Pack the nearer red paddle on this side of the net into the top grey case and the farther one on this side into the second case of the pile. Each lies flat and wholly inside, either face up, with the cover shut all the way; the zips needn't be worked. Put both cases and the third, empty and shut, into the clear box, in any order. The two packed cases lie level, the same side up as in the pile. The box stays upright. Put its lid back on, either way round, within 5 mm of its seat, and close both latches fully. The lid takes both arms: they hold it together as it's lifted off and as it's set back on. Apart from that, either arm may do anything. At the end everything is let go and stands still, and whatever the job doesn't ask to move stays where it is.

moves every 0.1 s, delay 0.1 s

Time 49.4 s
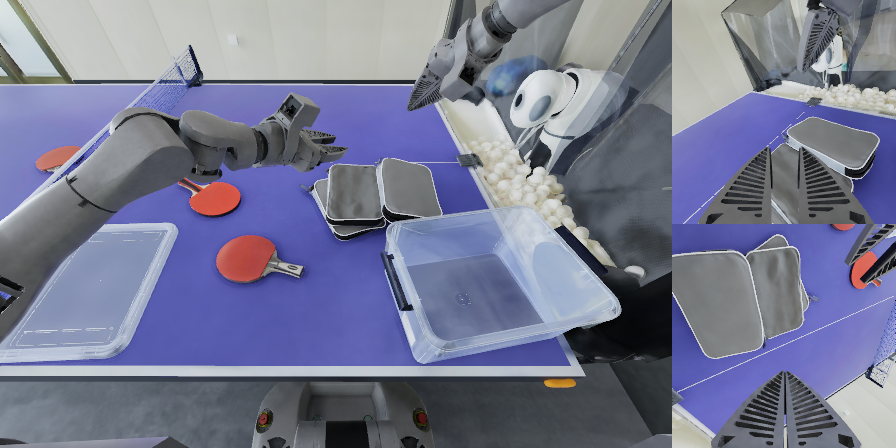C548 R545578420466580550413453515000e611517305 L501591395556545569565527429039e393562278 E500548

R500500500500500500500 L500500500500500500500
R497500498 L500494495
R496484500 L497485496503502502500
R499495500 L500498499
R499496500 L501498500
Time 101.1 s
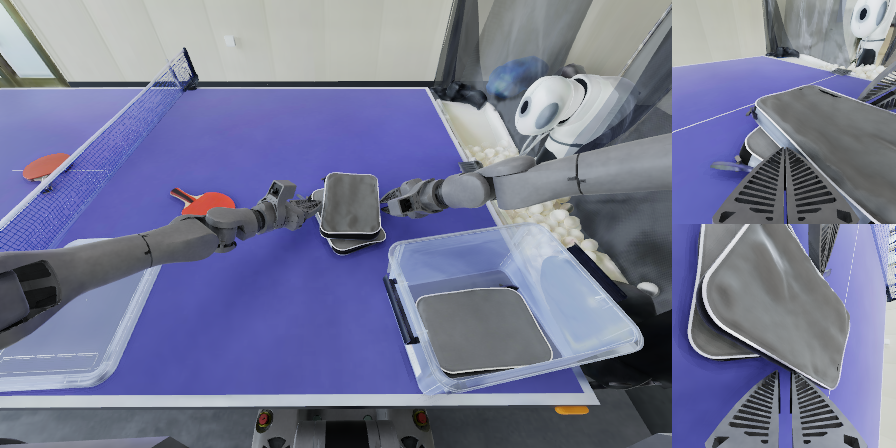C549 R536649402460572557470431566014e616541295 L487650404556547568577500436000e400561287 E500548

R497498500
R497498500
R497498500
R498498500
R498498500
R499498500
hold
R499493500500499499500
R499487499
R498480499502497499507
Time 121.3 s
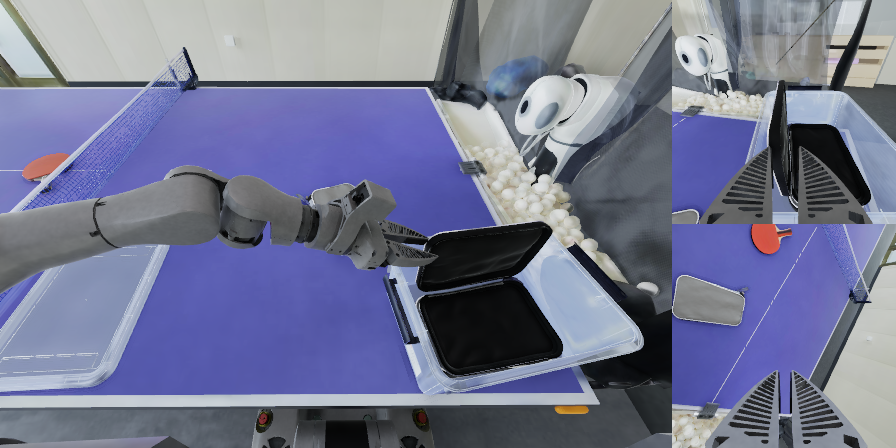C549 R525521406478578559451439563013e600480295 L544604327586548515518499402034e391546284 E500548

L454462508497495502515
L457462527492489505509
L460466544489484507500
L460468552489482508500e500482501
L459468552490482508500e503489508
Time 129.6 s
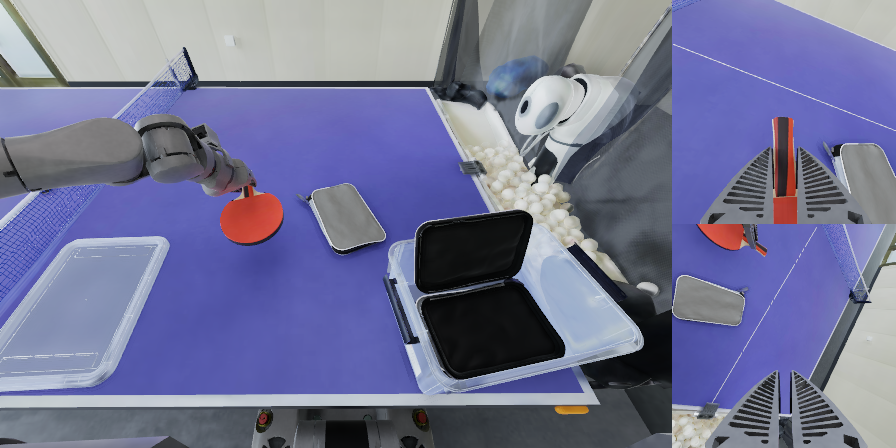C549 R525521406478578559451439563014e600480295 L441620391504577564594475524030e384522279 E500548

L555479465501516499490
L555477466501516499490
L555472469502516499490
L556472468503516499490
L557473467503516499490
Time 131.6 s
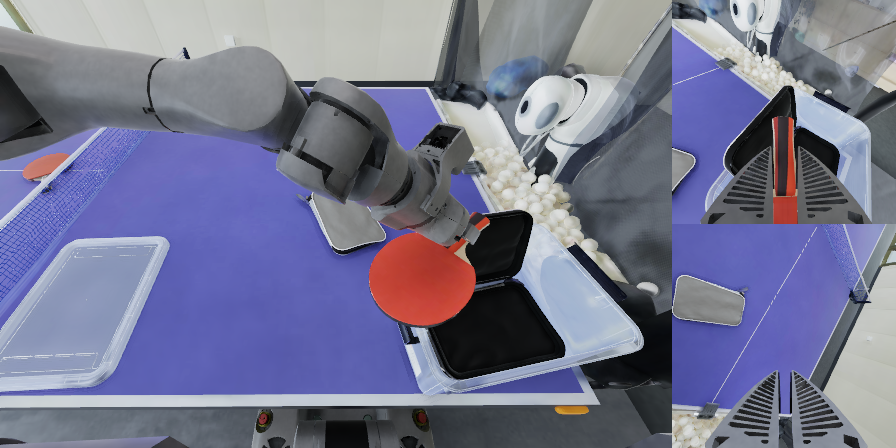C549 R525521406478578559451439563014e600480295 L560592324566571525556476421030e420516312 E500548

L562515473503520501490
L561522475502520501490
L560527476501520502490
L555535483501517502490
L552540489501514501490e556525497
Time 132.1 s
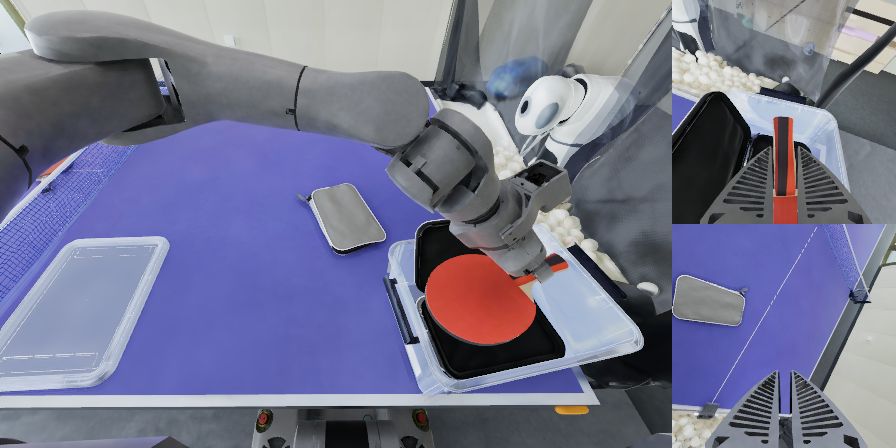C549 R525521406478578559451439563014e600480295 L590603312570572504526479406030e449517319 E500548

L538548497501508501490e542536495
L525555501
L512551500
L506540500
L503526500
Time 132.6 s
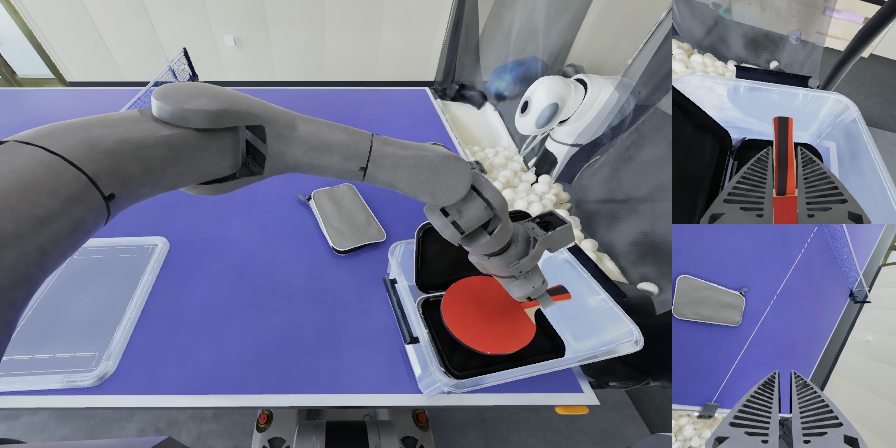C549 R525521406478578559451439563014e600480295 L604627312568573498517481403030e466531317 E500548

L503515500e500516497
L503505501e499510499
L500502500
hold
L500499502
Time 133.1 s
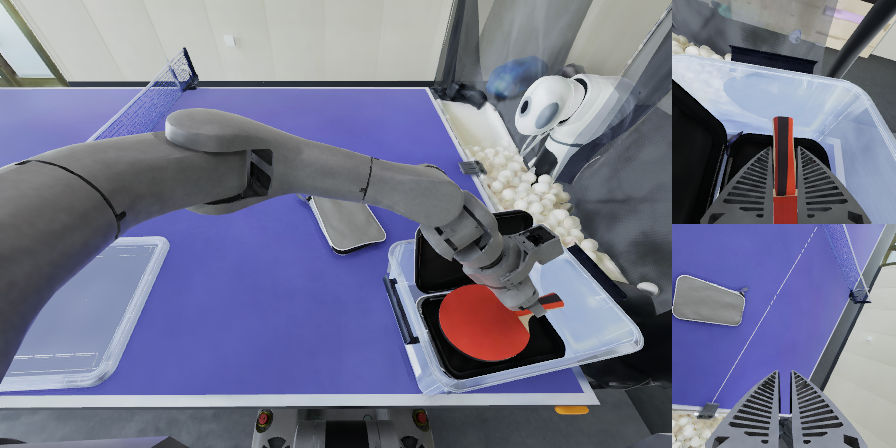C549 R525521406478578559451439563014e600480295 L604633312569573497517480404030e467537316 E500548

L500499502
L500499502
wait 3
L501506498500500498490
L502513496500501496490
L500517493500501496490
L499517494
L494510494
L490504496
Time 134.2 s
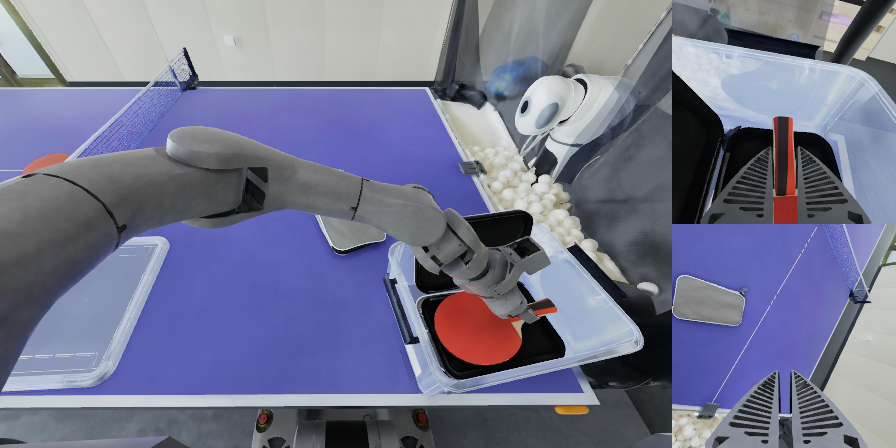C549 R525521406478578559451439563014e600480295 L604639311571570497515481403030e465541316 E500548

L491504498499500501490
L495507499499500502490
L498510499499500504490
L501512498499500506490
L502511498499501505490
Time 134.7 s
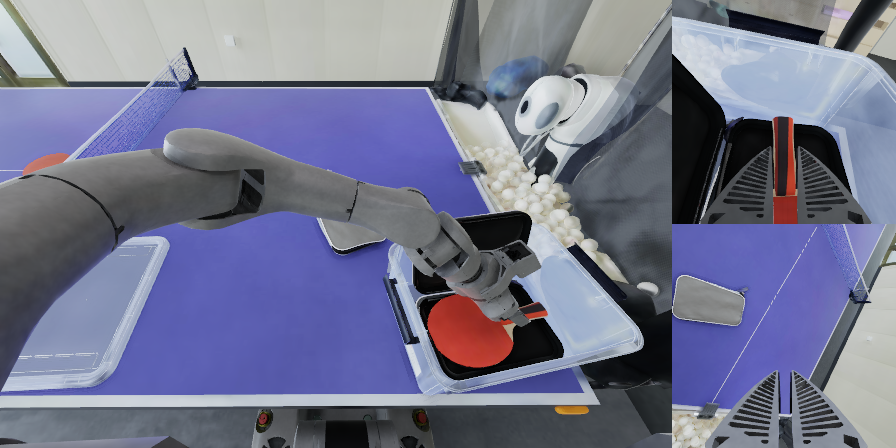C549 R525521406478578559451439563014e600480295 L601643311569572497516480403030e465542316 E500548

L503509498499501504490e512502496
L501505498e506504497
L501502497
L501501498
L501500498
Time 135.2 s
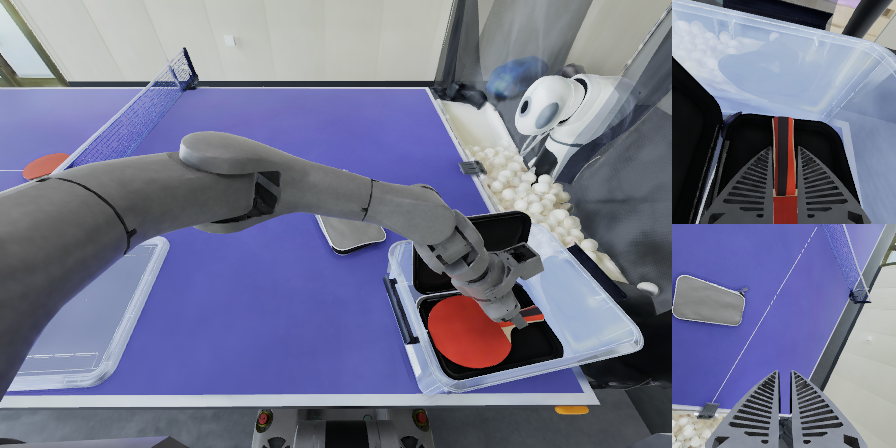C549 R525521406478578559451439563014e600480295 L601646310565576495517480404030e469542315 E500548

hold
hold
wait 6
L500500500500500500508
hold
hold
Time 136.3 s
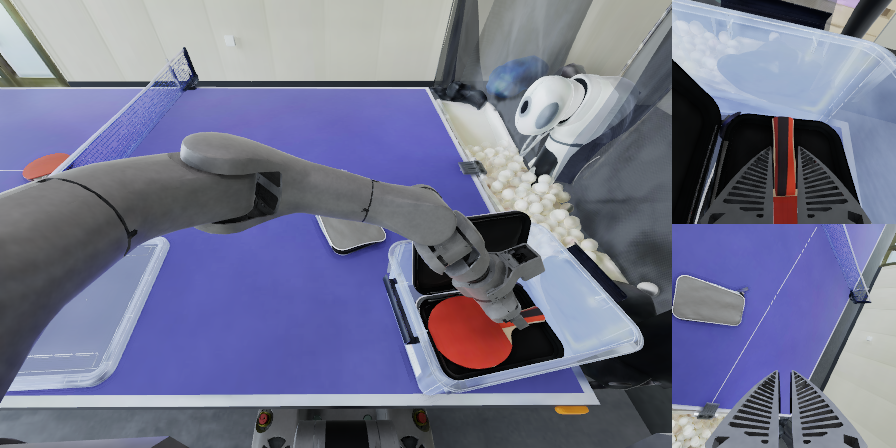C549 R525521406478578559451439563014e600480295 L601646310565576495516480403030e469542315 E500548

hold
hold
L499496500500500500518
L498491500500500500518
L494472501500499500512
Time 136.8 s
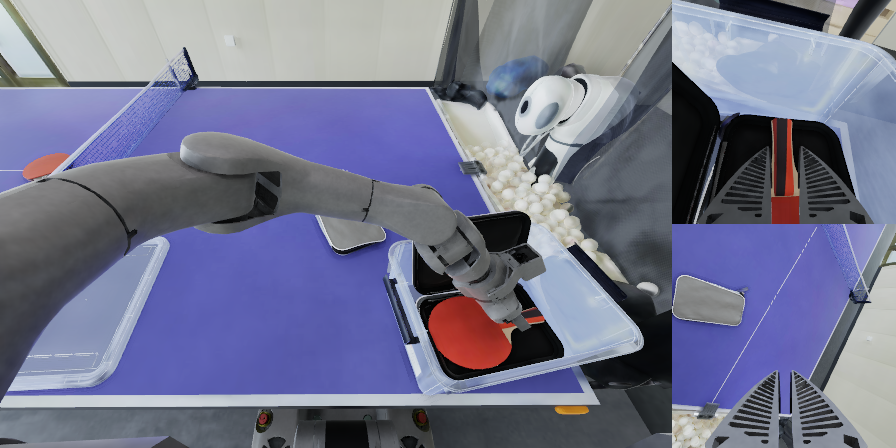C549 R525521406478578559451439563014e600480295 L602645310566575495516479403041e468541315 E500549

L491455503
L484449510503500502500
L478450516504501503500
L470451527506501505506e476470506
L464452536508500506506e474468504
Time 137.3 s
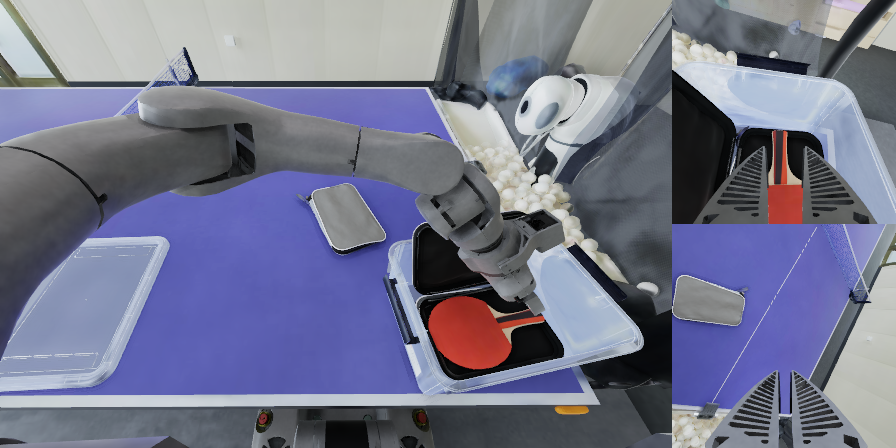C549 R525521406478578559451439563014e600480295 L595622313564577497517482403048e461529318 E500549

L460456536509500507508
L461454537509500507506
L465458542508500506506
L467464546508500505500
L475484556505499503500e488485497
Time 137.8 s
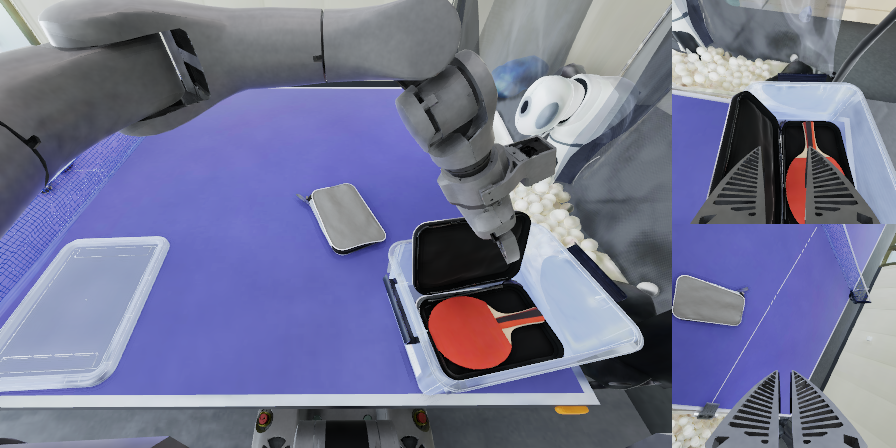C549 R525521406478578559451439563014e600480295 L578601329556583506517496401058e451513319 E500549

L483501564502499501500
L489521542
L494531519
L502519490500500500496
L505505473
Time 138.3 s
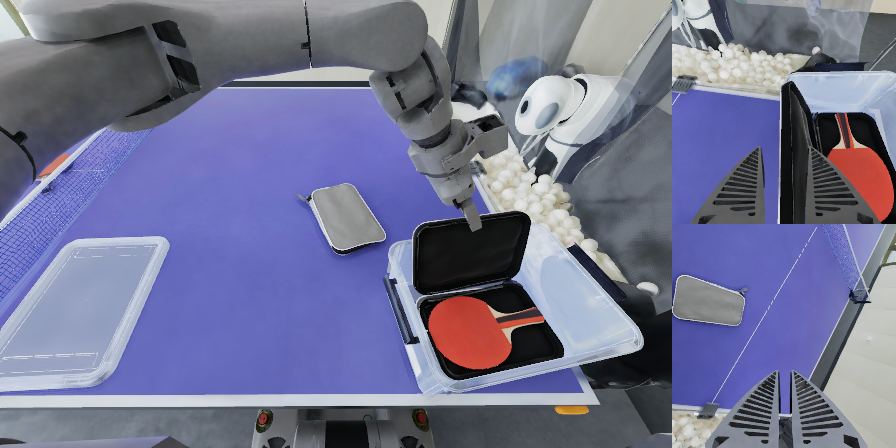C549 R525521406478578559451439563014e600480295 L572606348554584510517500401058e449512319 E500549

L507495459499500500494
L506493456
L507496453500501500495
L507500453
L508508454500500499504
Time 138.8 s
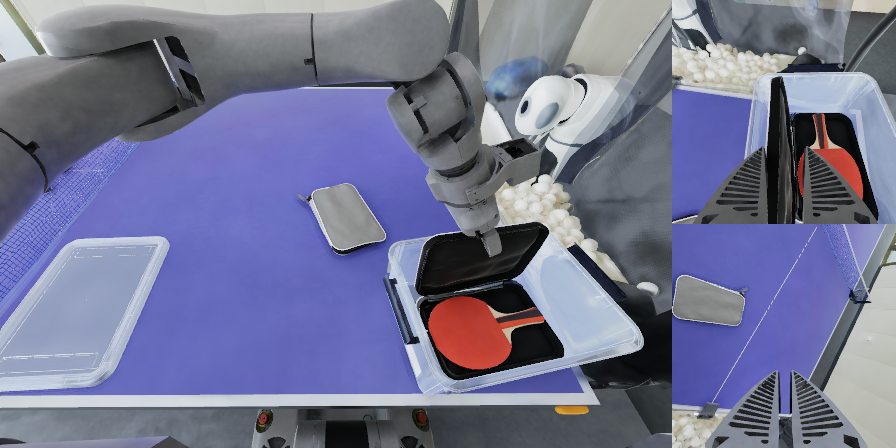C549 R525521406478578559451439563014e600480295 L575604329553584510518500402049e449516319 E500549

L508515456500500500506
L508524458499501500518
L508527462499501499515e511529500
L506533467499500499523e510534499
L505538469499500500517
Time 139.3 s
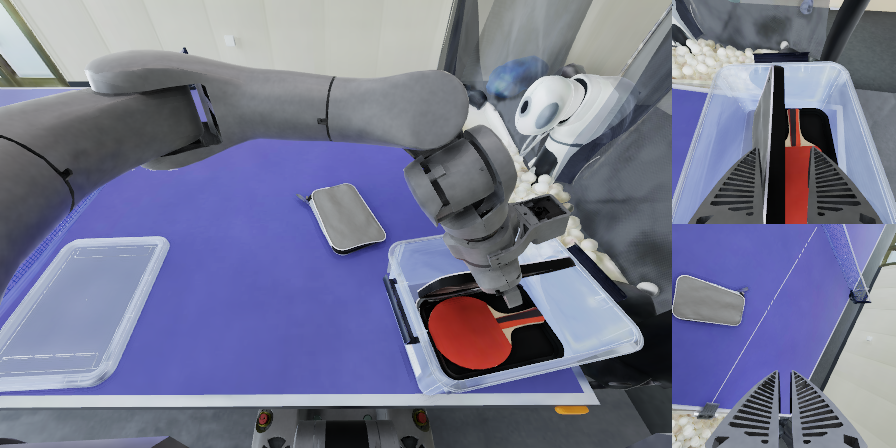C549 R525521406478578559451439563014e600480295 L578614310554584510517501402069e454524319 E500549

L505534475499500500515
L505528480499500499508
L504525485500499499508
L503523485500499500505
L502516484
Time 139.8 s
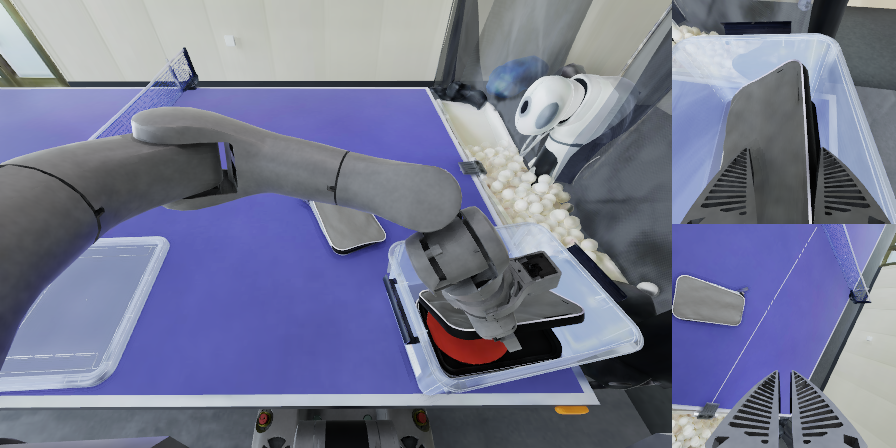C549 R525521406478578559451439563014e600480295 L580630300554584510517501402089e458536318 E500549

L503510485
L503495489
L502483492e504482502
L501470498499500500492e502470504
L501462504500501500492
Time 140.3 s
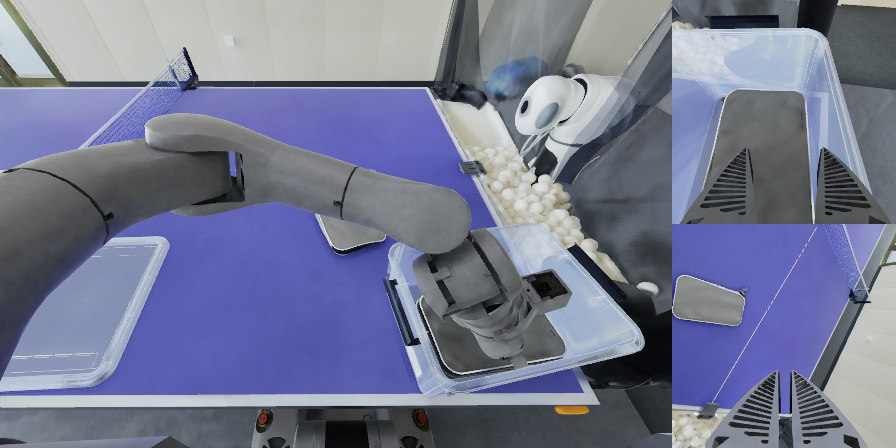C549 R525521406478578559451439563014e600480295 L581629295553584509518499402088e460537318 E500549

L501470507501500499494
L498483504
L498493502e501482500
L499497502e502485500
L500498502
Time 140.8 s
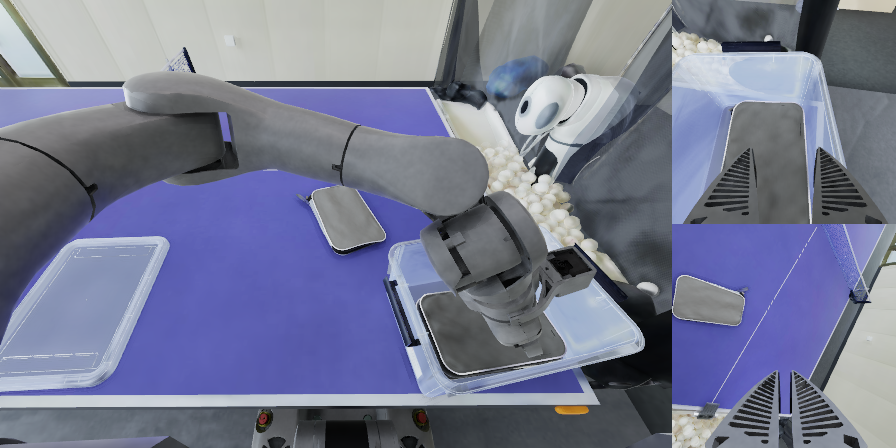C549 R525521406478578559451439563014e600480295 L581619296554584509518500402081e460527319 E500549

hold
hold
hold
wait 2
R501507499 L496494501
R501514500500499500500 L492488503
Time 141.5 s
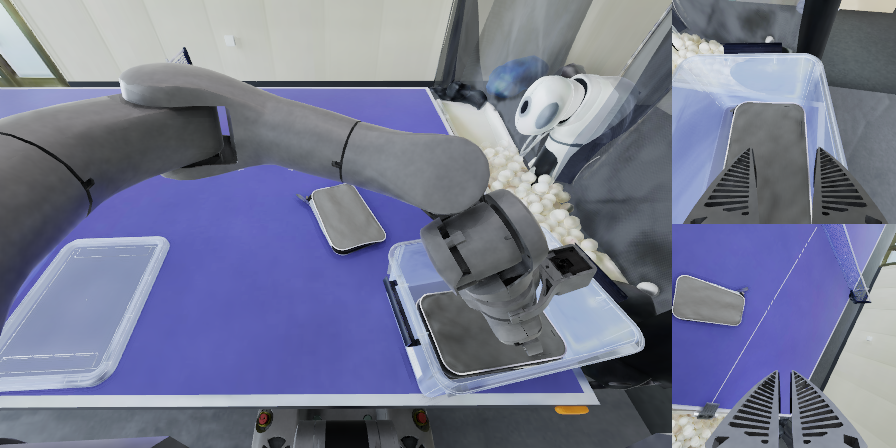C549 R525521406478578559451439563014e601480295 L581618296554584509518499402081e459525319 E500549

R503532501500498501500 L481479515500499499500e475477502
R505546502500497501500 L470475524499498498500e459474502
R506560501500496502500 L459475538498496496488
R506566502500495502500 L451479546497494494488
R506571500499495502500 L445486551497491494487
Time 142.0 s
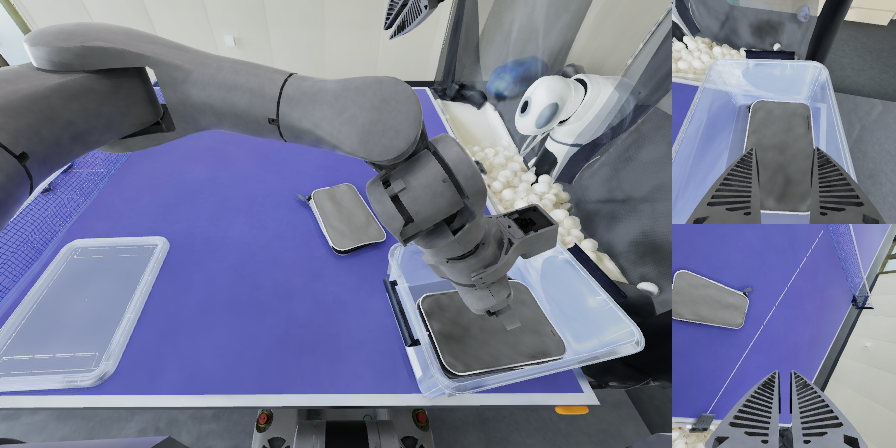C549 R526540408474577559449437559014e607488295 L568608304558581507520495402070e441518318 E500549

R505571500499495503500e519542502 L444490551497490495493
R505572500499495503500e517545502 L444494550499488495486
R505575499498495503500 L443497550500487495491e435515463
R505575498498495502500 L443502548500485495485e441519458
R505573499499495502500 L441511547501483496490
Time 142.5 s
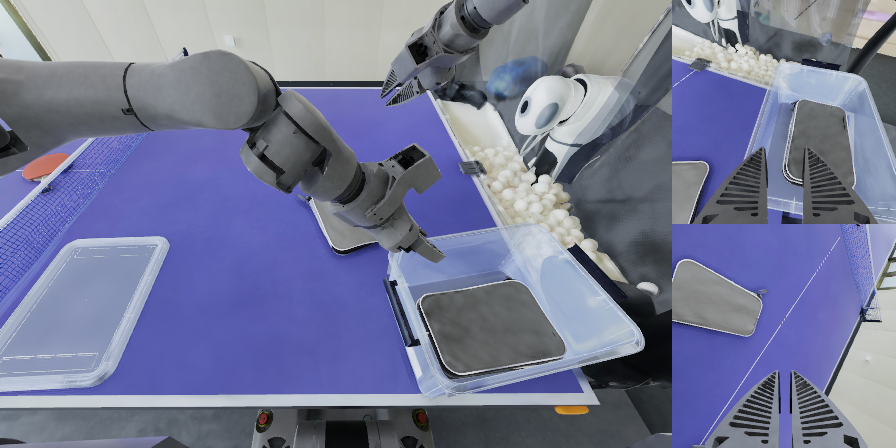C549 R529574409465575556447435555014e615507295 L543602328564575517536490407046e406521305 E500549

R505572500499495502500e505540501 L443516545503481496483
R506573499499495502500e503541502 L445517546504479495489
R506576498498495503500 L446523544505478495482
R506576498498495502500 L446529543507477496489
R505573498498495502500 L449535539507476497487
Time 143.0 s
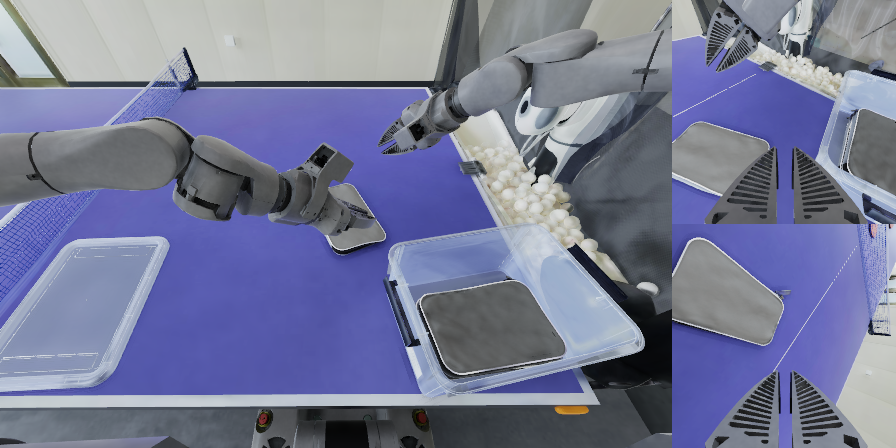C549 R531607411458574553445433549014e616524297 L516609352560566545564493424016e388529285 E500549

R504571497499495502500 L451538536507476497494
R503561496499496501500e491535504 L454542533508476497493e499539486
R502552495498496501500e490532504 L454546533508476497500e505545492
R501536496498498501500 L459554525506478497500
R500523496 L461552526506480498500
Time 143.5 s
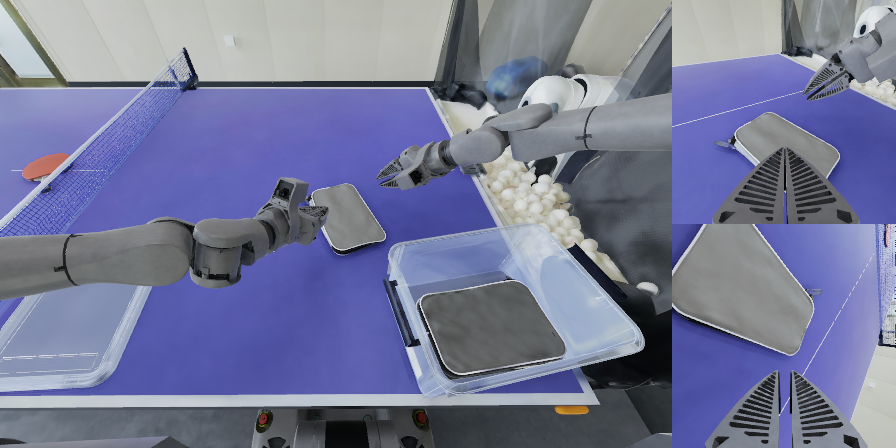C549 R533635411452573549444432547014e612538300 L491626372538553576590499456000e387544278 E500549

R498508499 L469542522504484499500
R498502499 L475535517503487499500
R498500499 L484522512503492500500
R498499500 L490516506501495500500
L496507502e503511495
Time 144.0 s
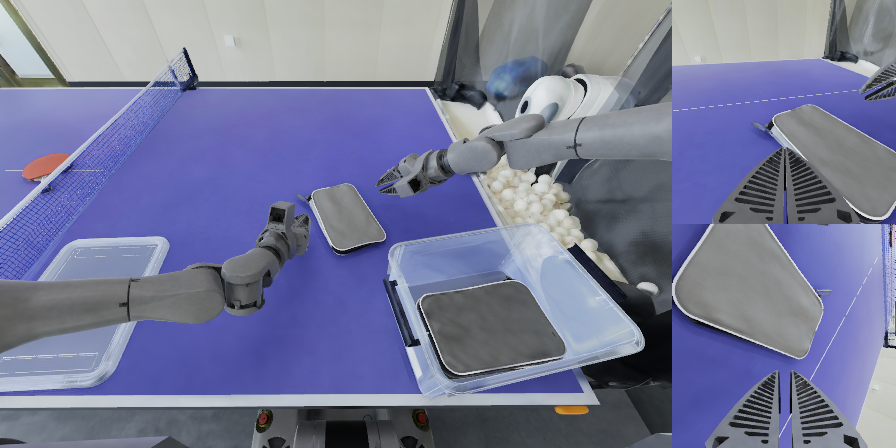C549 R533639411452573548444432547014e611540300 L478642382520547586597500478000e393560280 E500549

L498503500e501507494
L499507495
L500504497
L499503499
L499502499
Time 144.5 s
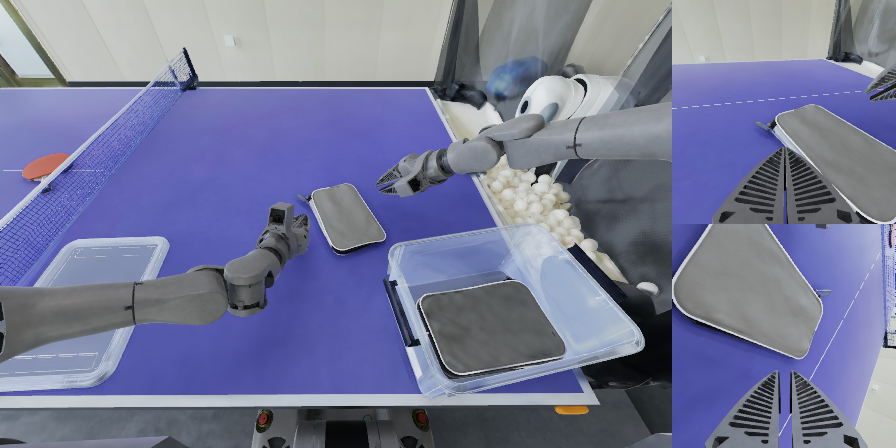C549 R533639411452573548444432547014e611540300 L477643382519547586598499479000e394562279 E500549

hold
hold
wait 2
R499506500501499500500 L501505503
R498511501 L503510506
R496526502 L507521512
